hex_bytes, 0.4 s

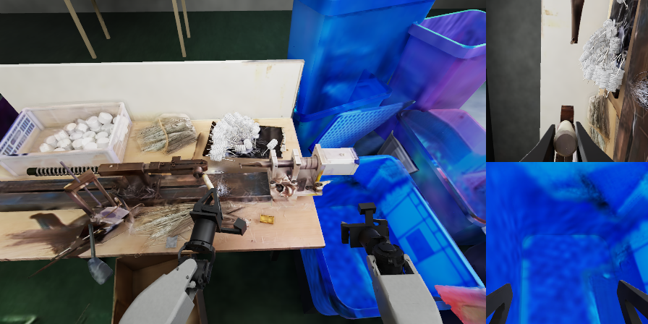R 383 745 352, 10 62 77, 99 -16 1, 89. L -79 575 360, 15 -2 99, 6 100 1, 17. Base. Camera 730, 0 77 64, 100 0 0

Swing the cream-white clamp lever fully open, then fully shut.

80080080080080080001F7E87447FF8A77FD452DCD800800800
